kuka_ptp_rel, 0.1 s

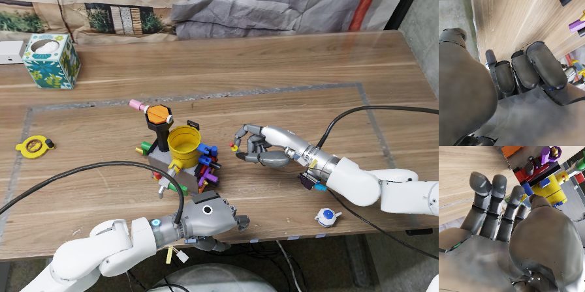R joints 5 -66 -111 -90 17 41 -25, 486 -84 145, -8 100 -3, 100 8 6, 11, tips -75 153 230, -75 175 229, -92 134 186, -105 129 163, -107 127 139. L joints 60 44 37 -121 60 -22 -11, 305 -62 70, 17 -26 -95, 68 -67 30, 36, tips -73 138 220, -72 186 220, -36 153 135, -15 153 131, 1 157 123. Camera 23 -17 876, 55 -3 -84, -5 -100 0

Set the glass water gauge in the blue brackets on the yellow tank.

R: PTP_REL {A1 -2.25, A2 2.00, A3 0.31, A4 2.38, A5 0.91, A6 3.45, A7 -1.92}
R: GRIP(0.0)
L: PTP_REL {A1 -0.06, A2 -0.05, A3 0.02, A4 -0.01, A5 0.06, A6 0.05, A7 -0.14}
L: GRIP(38.7)
